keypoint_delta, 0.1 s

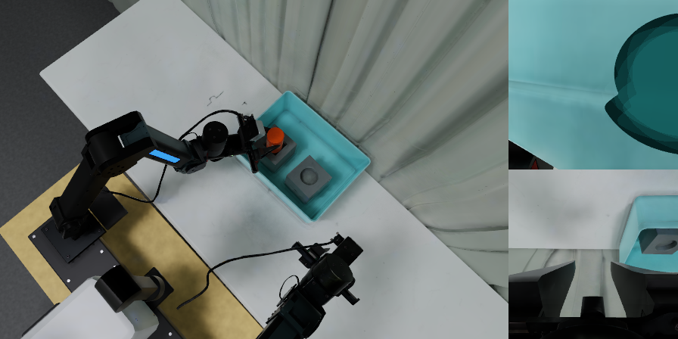R 183 900 63, 45 78 44, -70 0 71, 41. L 53 976 391, 94 23 25, -26 0 97, 46. Camera 1101, 0 96 30, 100 0 0

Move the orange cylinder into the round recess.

R500500500503500496497500503 L501494500507499472492499527
